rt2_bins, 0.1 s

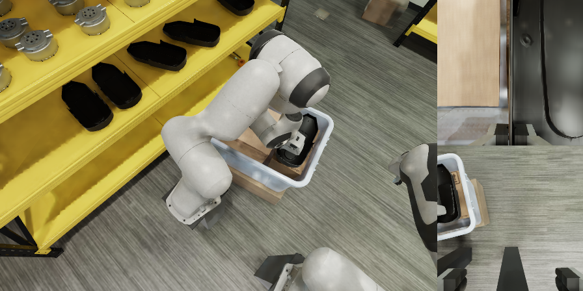R 332 -246 730, 0 1 -100, -1 -100 -1, 78. L 407 153 317, 1 -2 -100, 19 -98 2, 4. Camera -146 26 1377, 31 29 -91, 68 -73 0

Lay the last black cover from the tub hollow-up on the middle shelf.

0 128 128 128 128 128 128 1 126 132 147 124 128 129 255
